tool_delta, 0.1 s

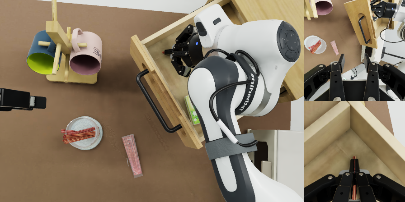R 117 783 204, -48 87 15, 20 -5 98, 3. L -170 587 50, 72 69 0, 69 -72 0, 45. Camera 1010, 9 99 10, 100 -9 0

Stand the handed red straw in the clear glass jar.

R505494489501500500497 L500500500500500500501
